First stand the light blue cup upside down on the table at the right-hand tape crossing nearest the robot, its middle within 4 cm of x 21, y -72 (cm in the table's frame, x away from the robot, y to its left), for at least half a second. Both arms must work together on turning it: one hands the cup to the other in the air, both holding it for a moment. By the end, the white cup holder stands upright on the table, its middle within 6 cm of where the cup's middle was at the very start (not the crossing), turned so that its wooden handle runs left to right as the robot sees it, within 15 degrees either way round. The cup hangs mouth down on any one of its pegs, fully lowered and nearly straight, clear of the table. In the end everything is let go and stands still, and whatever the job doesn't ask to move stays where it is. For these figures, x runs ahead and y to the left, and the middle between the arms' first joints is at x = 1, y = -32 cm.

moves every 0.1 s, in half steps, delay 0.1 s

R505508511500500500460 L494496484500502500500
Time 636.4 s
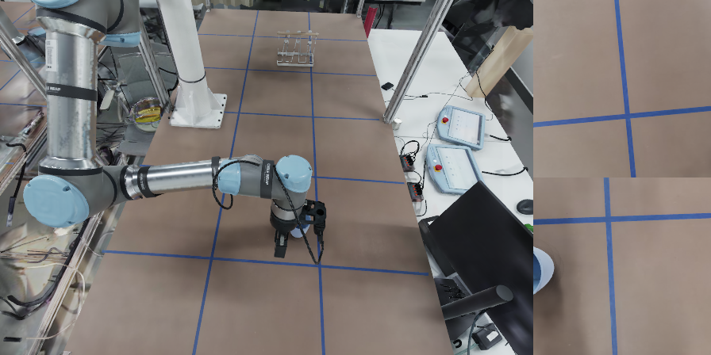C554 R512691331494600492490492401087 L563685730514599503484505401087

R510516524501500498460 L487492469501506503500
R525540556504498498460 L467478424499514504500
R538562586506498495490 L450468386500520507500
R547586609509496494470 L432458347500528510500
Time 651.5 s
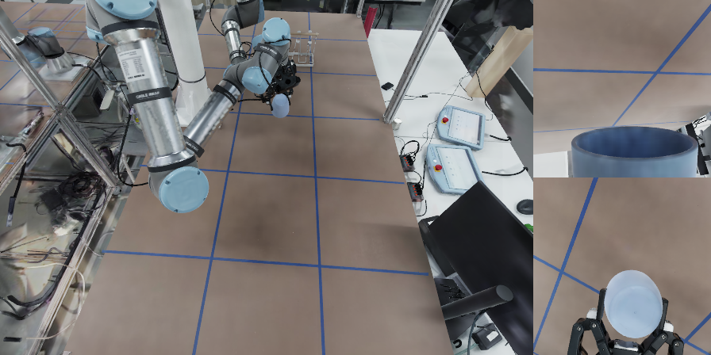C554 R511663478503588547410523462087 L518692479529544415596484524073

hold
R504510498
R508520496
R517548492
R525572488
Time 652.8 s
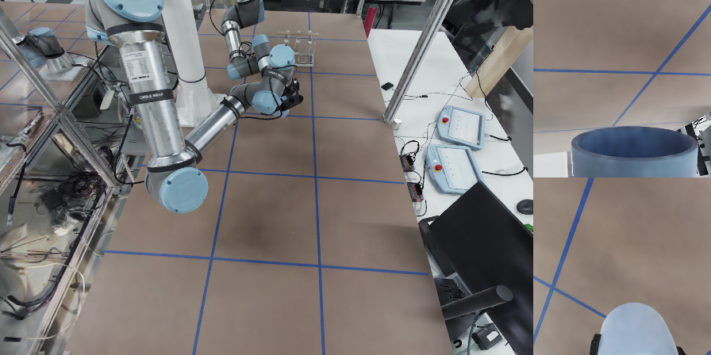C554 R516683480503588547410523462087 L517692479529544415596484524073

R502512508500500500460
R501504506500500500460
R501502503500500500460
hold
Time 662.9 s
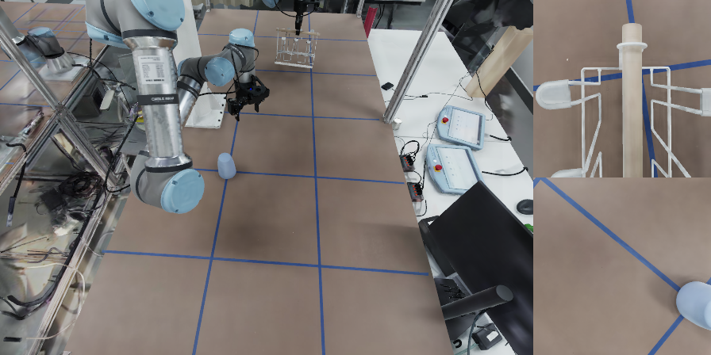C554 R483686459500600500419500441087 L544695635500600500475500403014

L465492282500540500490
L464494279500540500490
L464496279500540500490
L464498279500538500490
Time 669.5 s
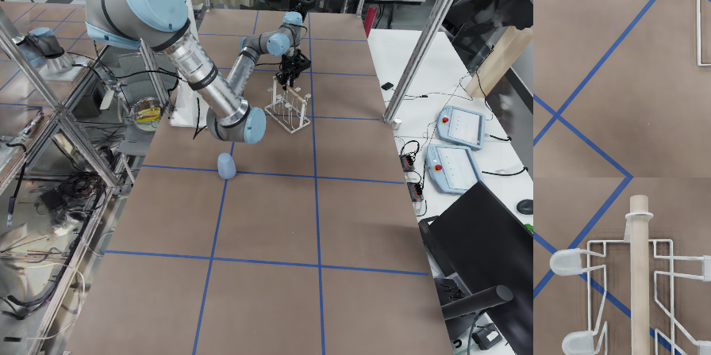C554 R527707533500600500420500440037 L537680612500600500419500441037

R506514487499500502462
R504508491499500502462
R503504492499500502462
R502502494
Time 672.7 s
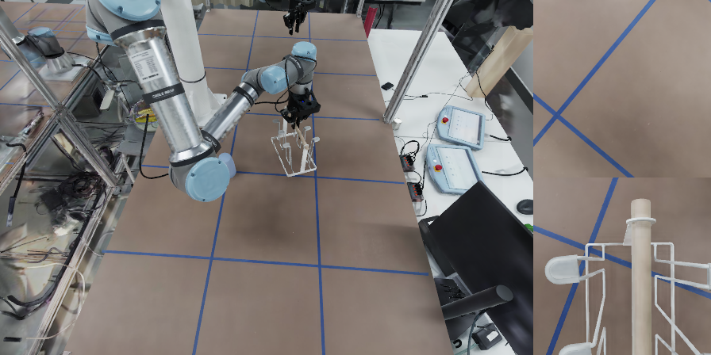C554 R531693447500600499404500472014 L537680612500600500419500441037

R505496280501526498490
R502496281501526498490
R503498279501526498490
R503498279502526501490
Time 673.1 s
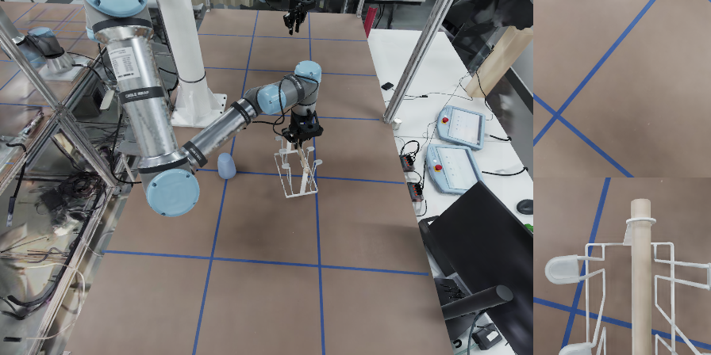C554 R532693420500600499402500482014 L537680612500600500419500441037

R503500282502526501490
R503502282502526501490
R504512292500526500490
R503522301501524498490
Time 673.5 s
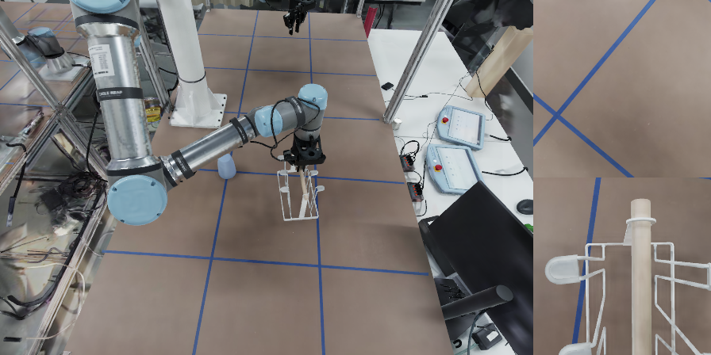C554 R532693394499600500400499493014 L537680612500600500419500441037

R501538324501524498490
R502552344501522498490
R502560380500518500490
R502566409500514500490
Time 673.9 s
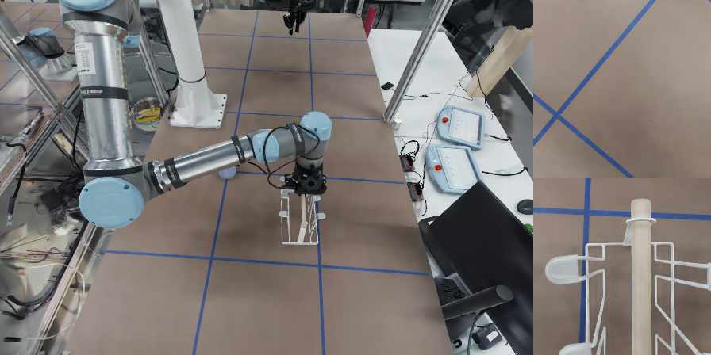C554 R533698373500600500400500503014 L537680612500600500419500441037

R501560442500508500490
R499554466
R500538483
R499526494
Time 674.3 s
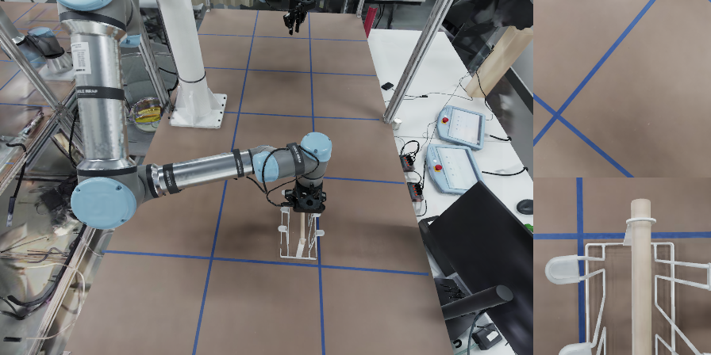C554 R533705366500600500400500507014 L537680612500600500419500441037

R498516499
R500512500
R499506502500500500523
R501502503500500500523
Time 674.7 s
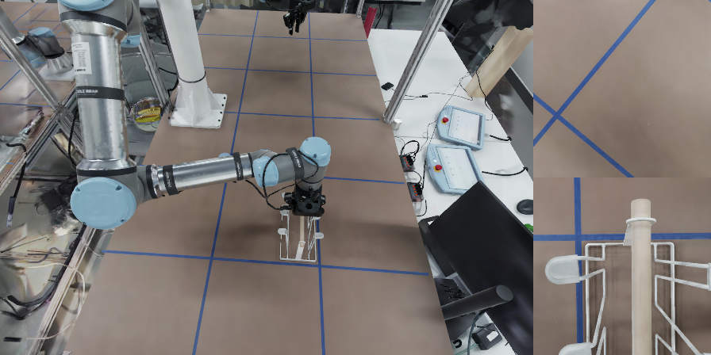C554 R533707365500600500400500507014 L537680612500600500419500441037

R501500503500500500523
R501500503500500500523
R501500503500500500515
hold
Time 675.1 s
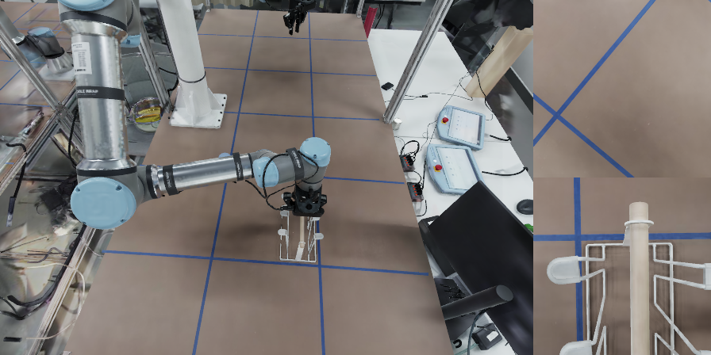C554 R533707365500600500400500507037 L537680612500600500419500441037

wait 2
R501486503
R501474503
R497444505500498500500
R492418509500494500500
R464412531500478500500
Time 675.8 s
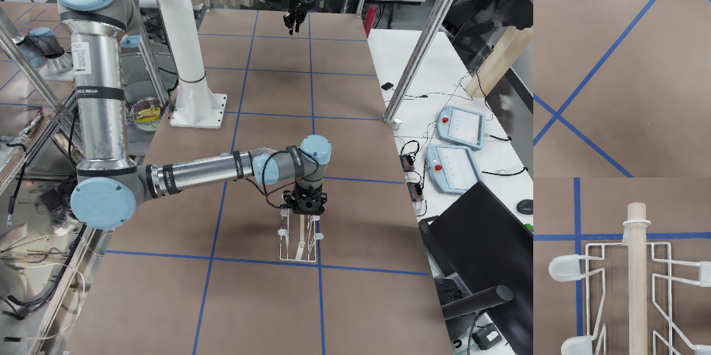C554 R533703366499600500400499507037 L537680612500600500419500441037

R438414555500462500500
R404432587500440500500
R374452610500424500500
R356470627500412500540
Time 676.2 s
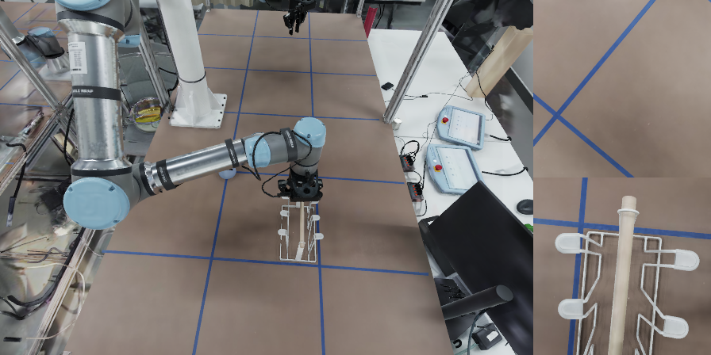C554 R525693374500600500401500489037 L537680612500600500419500441037

R346482637500406500540
R341500641500402500540
R340514643501400498540
R340530643501400498537
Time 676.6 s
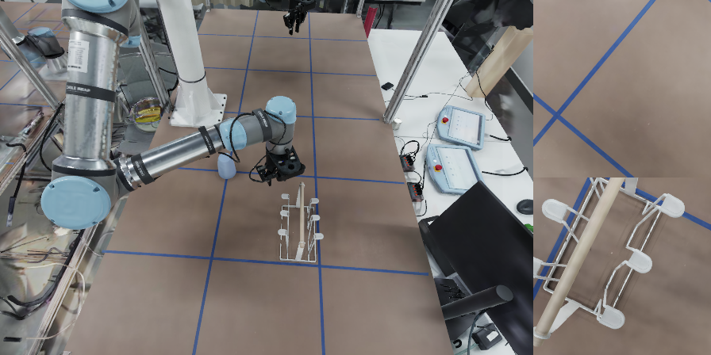C554 R506692390499600500413499451064 L537680612500600500419500441037

R340540643501400498522
R340548643500400500510
R340552643500400500510
R341554644500400500500
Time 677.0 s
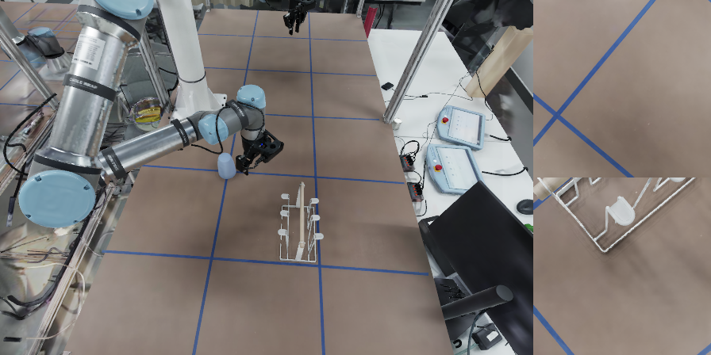C554 R487698408500600499440499420087 L537680612500600500419500441037

R343554642500400500500
R350560635503410499500
R357566628503420499500
R375576613503442499500
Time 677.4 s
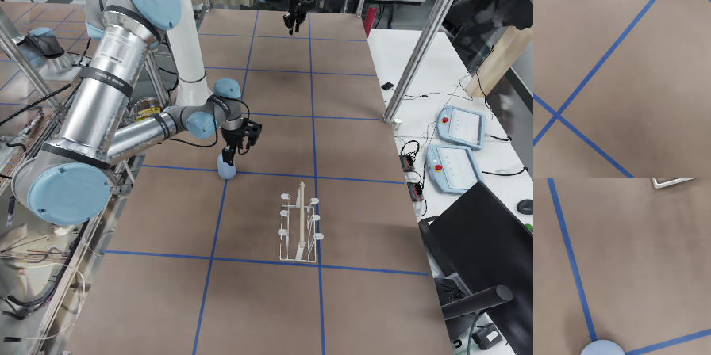C554 R466707427500600499480499402087 L537680612500600500419500441037

R390584597502462501500
R416574573500478500500
R437564554500490500500
R459544535
